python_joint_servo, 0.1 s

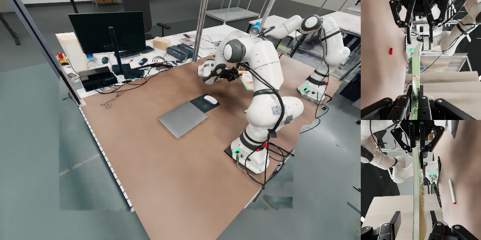R joints -1 53 26 -97 60 92 -51, 404 -78 159, -64 77 2, -2 1 -100, 50. L joints -20 52 -4 -91 -72 82 54, 408 59 156, -66 -75 -1, -2 0 100, 11. Camera -49 1145 767, 46 -47 -76, -63 -77 9
right.servo_j([-0.019, 0.930, 0.452, -1.686, 1.040, 1.609, -0.898])
right.gripper.move(0.050)
left.servo_j([-0.345, 0.909, -0.072, -1.585, -1.257, 1.424, 0.948])
left.gripper.move(0.011)

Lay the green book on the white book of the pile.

right.servo_j([-0.019, 0.906, 0.463, -1.733, 1.069, 1.652, -0.928])
right.gripper.move(0.038)
left.servo_j([-0.341, 0.908, -0.075, -1.585, -1.261, 1.420, 0.925])
left.gripper.move(0.000)
